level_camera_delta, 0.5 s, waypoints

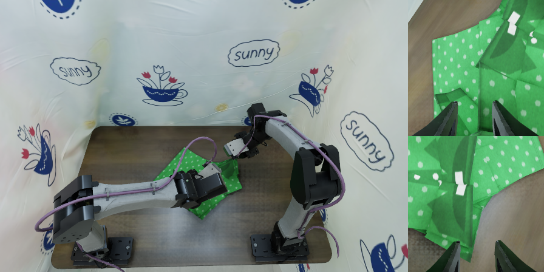R 138 756 419, -50 87 -5, -49 -23 84, 29. L -9 742 305, 5 78 62, 71 41 -57, 29. Camera 880, 2 83 56, 100 -3 0

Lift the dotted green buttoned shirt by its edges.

R501498495513500508501 L505497491502503509501
